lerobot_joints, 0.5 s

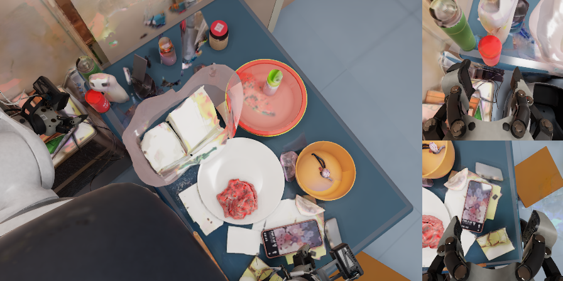R joints -100 -96 88 -136 -102 6 82, 344 -246 157, 56 -10 -82, -17 -98 0, 102. L joints -55 -7 157 -119 -11 18 77, 88 465 115, 77 13 -63, 16 -99 -1, 61. Camera 210 3 1032, 13 17 -98, 80 -61 0
{"right_j1.pos": -100.3, "right_j2.pos": -96.2, "right_j3.pos": 87.7, "right_j4.pos": -136.2, "right_j5.pos": -101.6, "right_j6.pos": 6.2, "right_j7.pos": 81.9, "right_grip.pos": 84, "left_j1.pos": -54.9, "left_j2.pos": -7.0, "left_j3.pos": 157.4, "left_j4.pos": -118.8, "left_j5.pos": -10.6, "left_j6.pos": 17.9, "left_j7.pos": 76.7, "left_grip.pos": 51}

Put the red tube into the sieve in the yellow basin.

{"right_j1.pos": -100.3, "right_j2.pos": -96.2, "right_j3.pos": 87.7, "right_j4.pos": -136.2, "right_j5.pos": -101.6, "right_j6.pos": 6.2, "right_j7.pos": 81.9, "right_grip.pos": 85, "left_j1.pos": -55.2, "left_j2.pos": -6.4, "left_j3.pos": 157.1, "left_j4.pos": -117.8, "left_j5.pos": -11.2, "left_j6.pos": 17.2, "left_j7.pos": 76.2, "left_grip.pos": 51}
